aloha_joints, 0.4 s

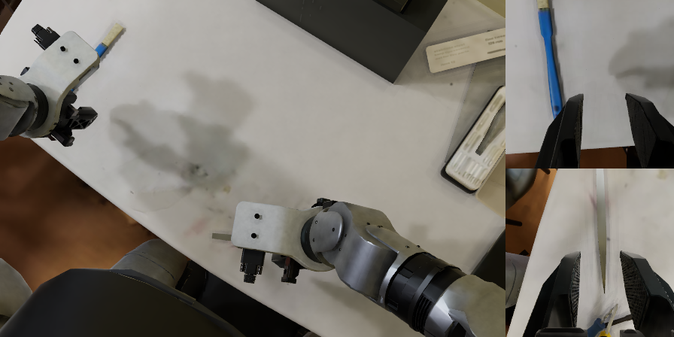R joints -67 -29 100 5 31 27 28, 176 -9 57, -16 33 -93, 93 36 -3, 28. L joints -28 80 -74 6 -85 11 1, 202 280 58, 36 -10 -93, -20 -98 3, 31. Camera 111 -10 845, 16 9 -98, 50 -86 0
[-0.497, 1.405, -1.290, 0.096, -1.479, 0.199, 0.017, 0.37, -1.177, -0.514, 1.743, 0.093, 0.538, 0.474, 0.481, 0.34]

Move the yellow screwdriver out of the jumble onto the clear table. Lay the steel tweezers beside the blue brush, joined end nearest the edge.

[-0.598, 1.356, -1.328, -0.147, -1.364, 0.354, 0.173, 0.37, -1.192, -0.659, 1.733, 0.016, 0.556, 0.471, 0.479, 0.34]
